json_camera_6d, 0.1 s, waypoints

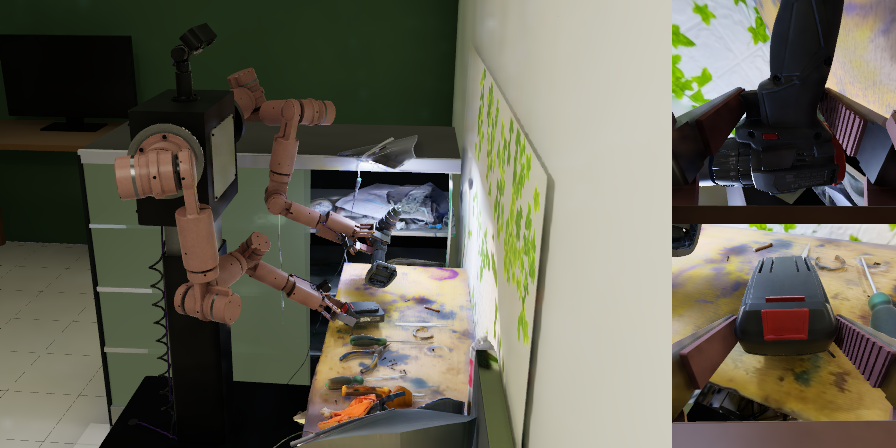R 37 239 1959, 82 44 37, 23 34 -91, 76. L 129 64 2137, 89 36 30, -45 52 72, 62. Camera 931, 0 -94 -34
{"right": {"position": [0.037, 0.239, 1.959], "rotation": [0.531, -0.828, -0.179, 0.229, 0.344, -0.911], "gripper": 0.076}, "left": {"position": [0.129, 0.064, 2.137], "rotation": [-0.101, 0.773, -0.626, -0.453, 0.525, 0.721], "gripper": 0.062}}

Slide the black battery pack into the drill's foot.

{"right": {"position": [0.034, 0.240, 1.952], "rotation": [0.511, -0.852, -0.114, 0.353, 0.329, -0.876], "gripper": 0.045}, "left": {"position": [0.129, 0.063, 2.126], "rotation": [-0.151, 0.861, -0.485, -0.310, 0.425, 0.851], "gripper": 0.040}}
